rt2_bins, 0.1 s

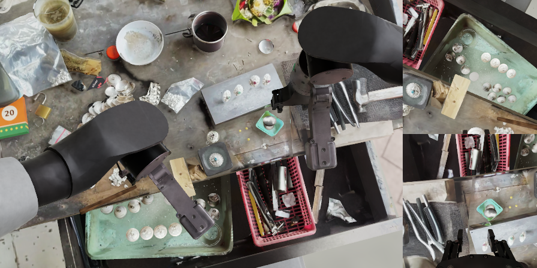R 403 -193 229, 0 0 -100, 15 99 0, 40. L 367 93 193, 5 0 -100, -44 90 -2, 27. Camera 179 44 1116, 23 -6 -97, -26 -96 0

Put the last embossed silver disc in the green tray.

0 129 120 133 128 128 128 109 120 136 128 128 125 121 255
